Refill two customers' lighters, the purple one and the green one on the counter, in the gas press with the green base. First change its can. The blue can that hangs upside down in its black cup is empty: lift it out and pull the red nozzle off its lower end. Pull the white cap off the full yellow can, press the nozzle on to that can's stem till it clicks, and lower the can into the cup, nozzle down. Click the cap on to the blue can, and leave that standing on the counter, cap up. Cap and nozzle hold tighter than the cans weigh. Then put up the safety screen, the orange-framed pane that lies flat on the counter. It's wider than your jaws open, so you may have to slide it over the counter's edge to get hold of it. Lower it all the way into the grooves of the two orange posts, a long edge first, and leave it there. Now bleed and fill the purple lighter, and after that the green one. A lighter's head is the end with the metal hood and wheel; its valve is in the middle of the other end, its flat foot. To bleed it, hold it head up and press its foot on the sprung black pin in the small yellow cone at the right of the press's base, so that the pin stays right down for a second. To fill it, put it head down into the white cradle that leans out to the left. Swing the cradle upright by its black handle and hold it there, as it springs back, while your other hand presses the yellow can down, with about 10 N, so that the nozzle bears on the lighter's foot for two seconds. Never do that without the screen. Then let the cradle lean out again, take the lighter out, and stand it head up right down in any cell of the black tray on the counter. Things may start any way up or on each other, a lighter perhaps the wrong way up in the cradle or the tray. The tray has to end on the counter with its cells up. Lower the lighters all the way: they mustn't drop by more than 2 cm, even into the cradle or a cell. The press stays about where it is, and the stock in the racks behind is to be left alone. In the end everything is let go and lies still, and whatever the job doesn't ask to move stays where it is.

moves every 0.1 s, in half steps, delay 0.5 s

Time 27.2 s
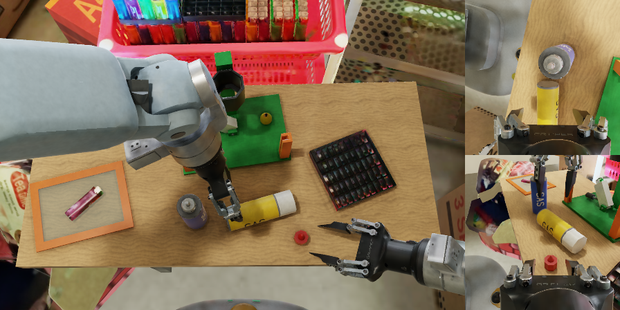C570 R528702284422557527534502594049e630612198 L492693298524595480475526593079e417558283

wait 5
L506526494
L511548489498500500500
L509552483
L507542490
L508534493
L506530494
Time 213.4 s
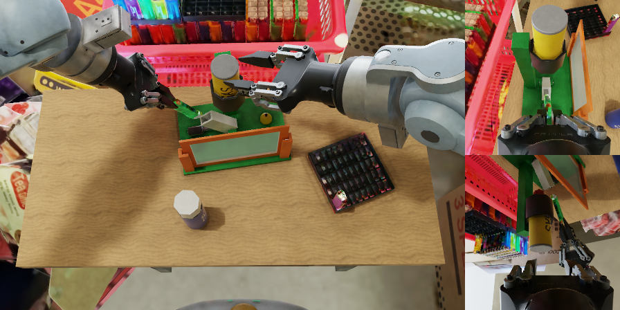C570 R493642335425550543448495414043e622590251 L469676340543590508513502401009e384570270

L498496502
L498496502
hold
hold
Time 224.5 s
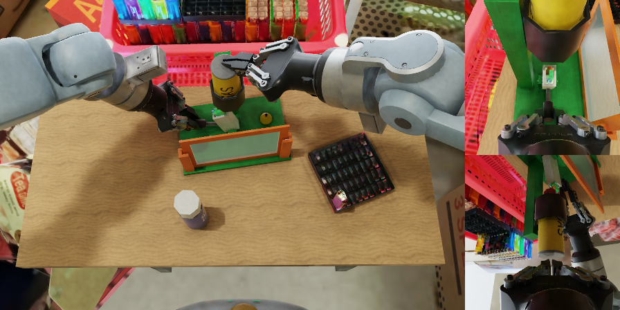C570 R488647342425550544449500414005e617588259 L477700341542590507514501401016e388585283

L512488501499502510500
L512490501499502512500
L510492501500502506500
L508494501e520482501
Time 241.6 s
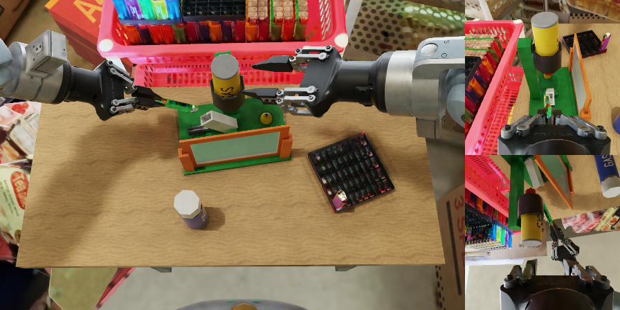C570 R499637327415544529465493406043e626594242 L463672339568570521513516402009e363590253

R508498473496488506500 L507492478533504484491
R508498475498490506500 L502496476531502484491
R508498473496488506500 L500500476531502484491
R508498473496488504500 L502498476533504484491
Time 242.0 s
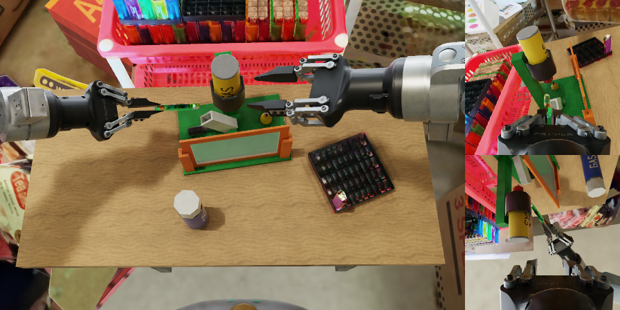C570 R500635320410539519476491403043e627597239 L463670335577552537514543411009e355601239

R510500475498490504500 L502500476531504484491
R510502473498488506500 L501500478531504484491
R508504473496488506500 L499502480531502484491
R508508475496490506500 L500502476531502486491
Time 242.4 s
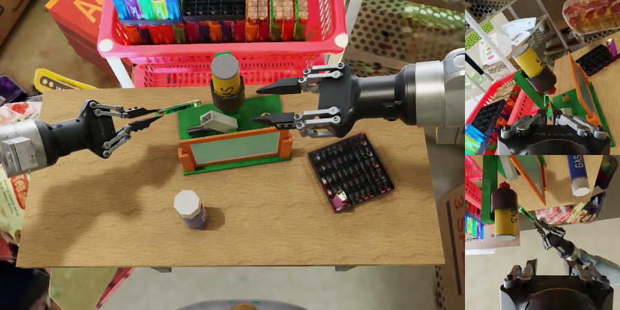C570 R501633314407535510485489402043e628598238 L464667332583532546518563424009e353608231

R508510473496490506500 L506500472531504486491e503518520
R508514473496488506500 L512492465533506486491e503520520
R508516473498488506500 L517486459533506488492
R504518476496488504500 L525478448531508490492
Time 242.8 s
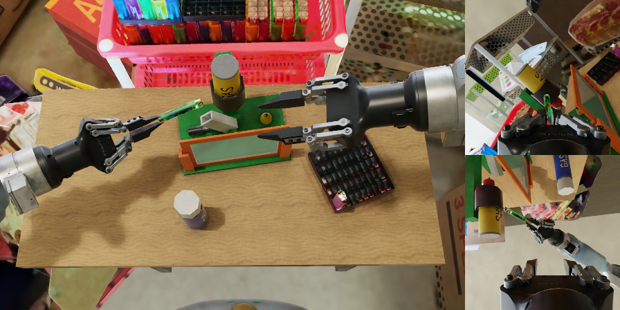C570 R502632308405531501495488401043e629599237 L464664328587509549525578442009e353610230

R500518476496490504500 L528472444532508492492
R499514486498494502500 L522482465520504495492
R493512490 L524480462518506495492
R485512491498496502500 L531470450526508494492
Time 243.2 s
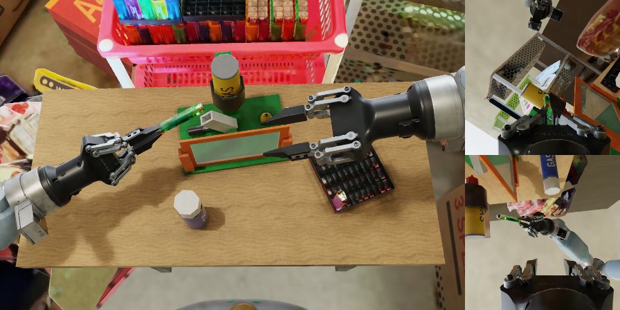C570 R504633302404527493503487401043e629600237 L467661321588490546530587460009e353613234

R485512489 L529472454522506495492
R486512493 L529470452520508495492
R486508495 L531466448524508494492
R486508495 L531468452522508493492
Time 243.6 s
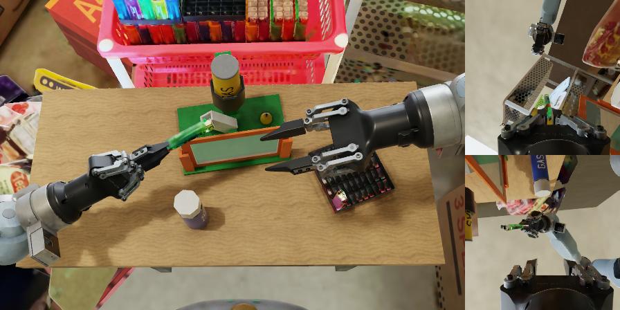C570 R503635299404525489508486401043e628600239 L471657312589478539533591476009e354614237

R486508495 L528472464513514487492
R484508495 L525474476507518486492e512520537
R486506495 L519480485505516488492e512522533
R492506497 L511488491503510492492
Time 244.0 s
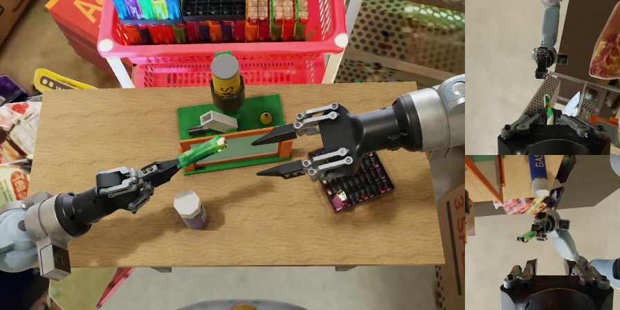C570 R500637298404524487510486401043e627599241 L477650301590467529536593492009e355616241

R488506497 L506496496
R486506497
R486506495
R492506497
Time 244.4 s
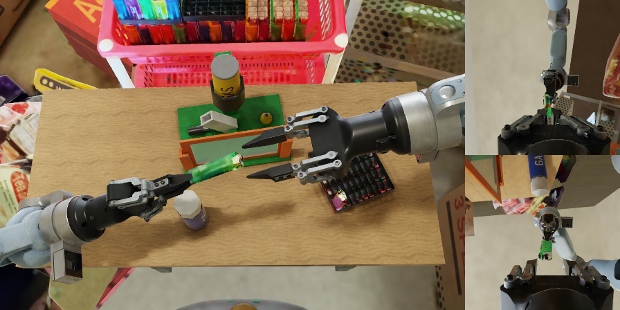C570 R497637297404524487510486401043e627599243 L481644296589458518544590493009e356618245

R492504497
R492504497
R490504497
R490506497
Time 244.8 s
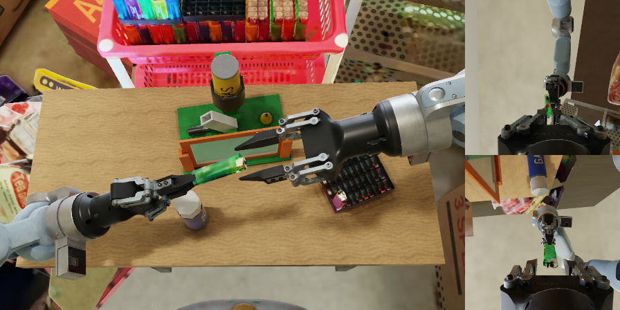C570 R494638297404524487510486401043e626598244 L482644296589457516545589492009e357619247

R490504497
R496502498
hold
hold
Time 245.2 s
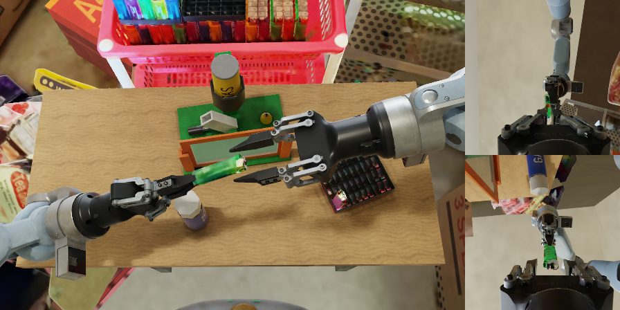C570 R493638297404524487510486401043e626598246 L482644295589457516545589492009e357619247

hold
R500502500500500500460
R500502500500500500460
R500502500500500500468
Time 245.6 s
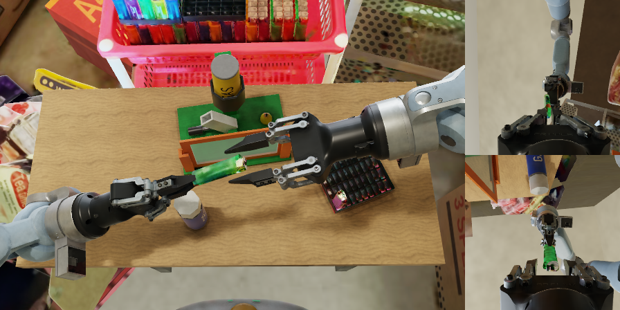C570 R492639296404524487510486402043e626598246 L482644295589457516545589493009e357619247

R500502500500500500480
R500502500500500500480
R500502500500500500480
hold
hold
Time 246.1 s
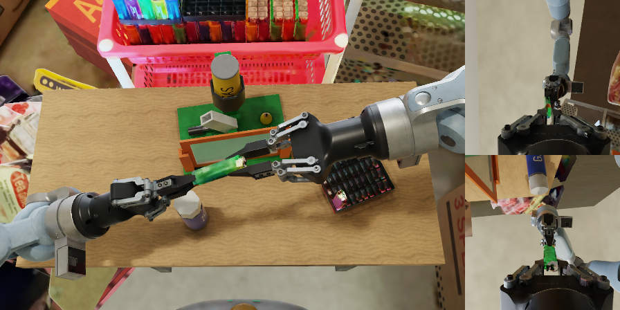C570 R492639296404523487510486402021e626598246 L482644295589457516545589493009e357619247

hold
hold
L500500500500500500526
L500500500500500500526
L500500500500500500521
L500500500500500500506
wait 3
R522496503500500498490 L496502498
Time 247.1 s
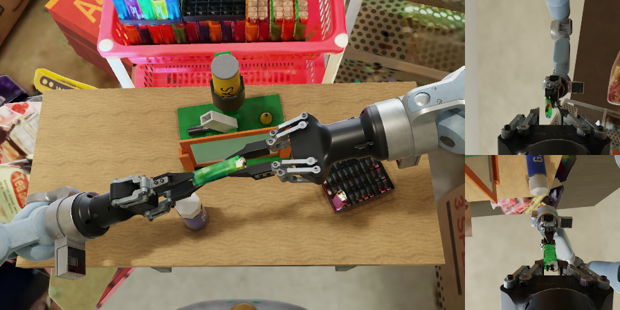C570 R492639296404524487510486402021e626598246 L482644296589457516545589493033e357619247

R547496507502498496490 L494504498
R561512516507498486490 L492506499
R561532518508496475490 L492508499
R549526515507496480490 L494506498
R549528515509494479490 L494506498
R557536512510494475490 L492508499
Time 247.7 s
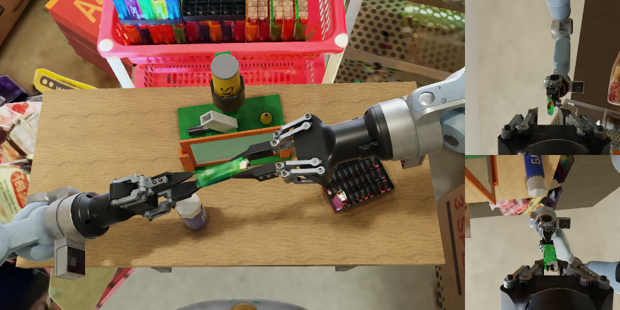C570 R497640296405527485511486402021e626598244 L481644295589457516545589493033e357619247

R547528513509496479490 L492508499
R549528513507496480490 L494508498
R557536512508494475490 L494508498
R547528513509494479490 L494508498
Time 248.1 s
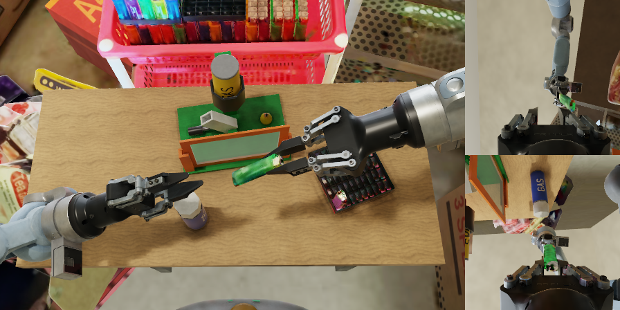C570 R507646298410541483514490401021e627598242 L480644295589457516545589493033e357619246

R547528513507494480490 L492508499
R557536512508494475490 L492508497
R549530511509496479490 L494508498
R547528511509494479490 L494508498
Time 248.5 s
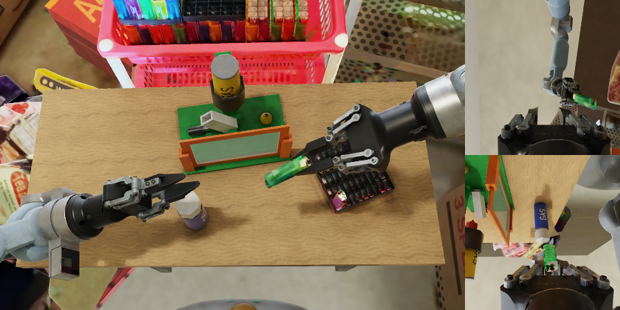C570 R518653300420557483516493402021e627596241 L479645295589457516545589493033e356619246

R557536510508494475490 L492508497
R547528511507494480490 L494508498
R547528509507494480490 L494508498
R557536512508494475490 L494508498e497510490
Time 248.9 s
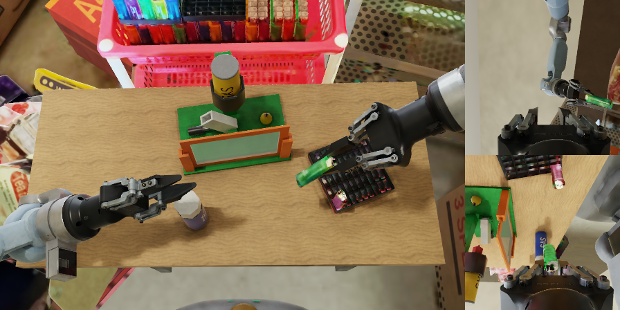C570 R529661302432571483520497402021e627594241 L478646295589457516545589493033e356619245

R547528509507494480490e494478500 L494508498e497510488
R547528509507494480490e492474501 L494508498
R557534512510494475490 L494508498
R547530507509494479490 L494506498
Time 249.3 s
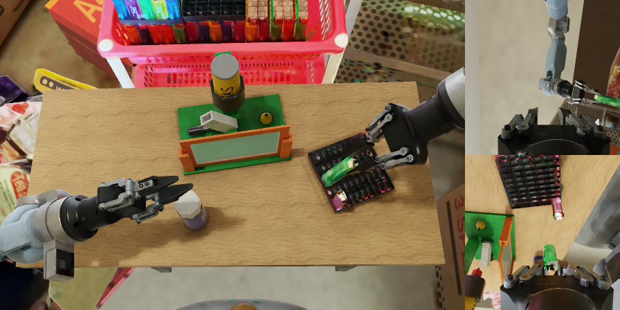C570 R539668305446583485525498403021e626592241 L477646295589456516545589493033e356619244

R544530505507494480490 L492506499
R551534509509492477490e490472505 L492506499
R545530507507494480490e488468505 L494506498
R530530504505496486490 L496506498
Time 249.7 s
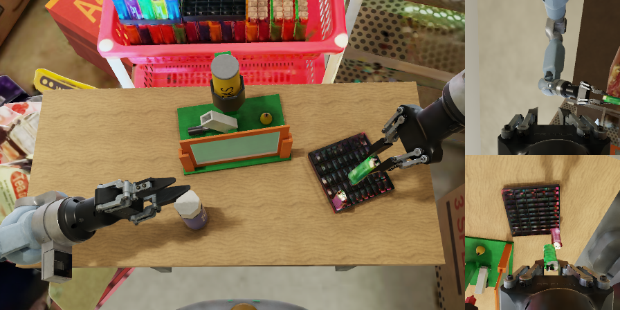C570 R550675307461591488529500404021e625589242 L475647294589457516545589493033e356620243

R516530501503498492490 L496506498
R510530497 L496506498
R508524497500498496490e489478511 L496506498
R508520497e485472511 L498506498
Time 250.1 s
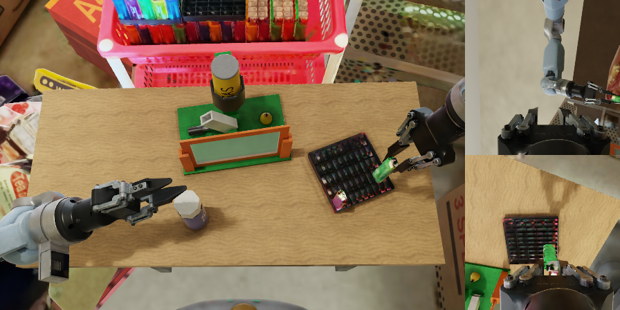C570 R559681308474596491533500405021e624587242 L474647294589457516545589493033e355620242

R508512499 L498506498
R506512500500500498490 L498506498
R504510502 L498506498
R504512500 L498504498
